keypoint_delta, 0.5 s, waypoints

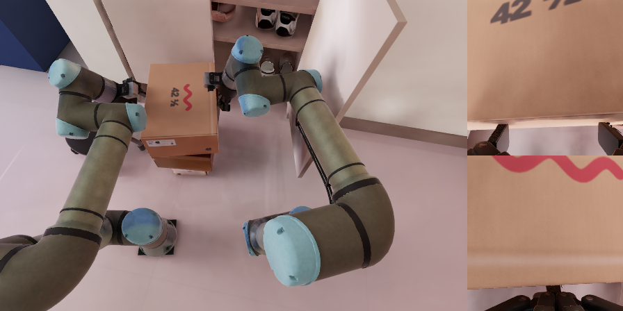R -35 712 604, -27 93 23, -6 -26 96, 0. L -301 723 587, 41 85 34, 7 34 -94, 88. Camera 1041, 2 88 48, 100 -2 0

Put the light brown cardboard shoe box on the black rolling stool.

R498479499498499500498499500 L502479500501499500502500500
